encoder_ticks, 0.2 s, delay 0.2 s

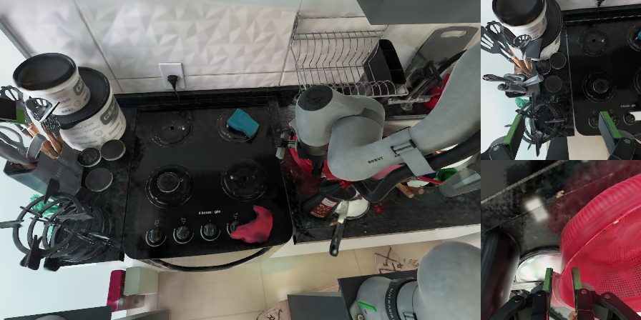R joints 137 -25 -123 -144 -59 133 -3, 394 -334 99, -3 -34 -94, 94 -34 9, 27. L joints -5 -62 -9 -160 -3 127 -6, 352 333 469, 49 0 -87, -3 -100 -1, 91. Camera 75 -15 790, 47 -9 -88, -10 -99 5
3612,1767,650,405,1379,3559,2012,27,1988,1345,1945,226,2009,3498,1980,91

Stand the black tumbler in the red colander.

3587,1793,693,403,1422,3547,1991,28,1988,1345,1945,226,2009,3498,1980,91
